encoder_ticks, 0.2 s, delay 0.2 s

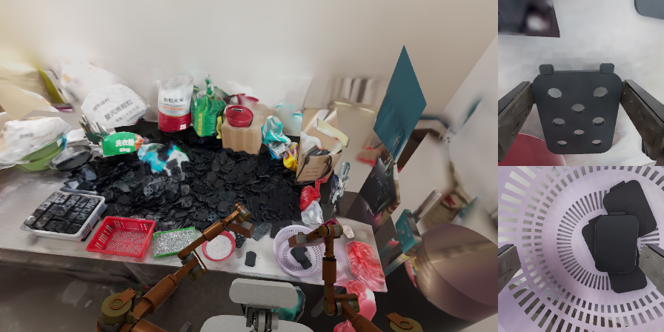R joints 154 -94 -77 -95 7 120 0, 497 -202 136, 20 22 -95, 23 -96 -18, 74. L joints 6 96 -55 -46 -38 97 -25, 569 114 37, -8 -5 -100, -39 -92 8, 54. Camera -92 30 1322, 70 5 -71, 8 -100 1
3802,980,1173,970,2128,3408,2048,74,2118,3146,1426,1527,1620,3149,1764,54

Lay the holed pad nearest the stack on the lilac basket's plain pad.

3800,949,1255,967,2199,3411,2058,74,2120,3123,1338,1453,1552,3167,1750,48
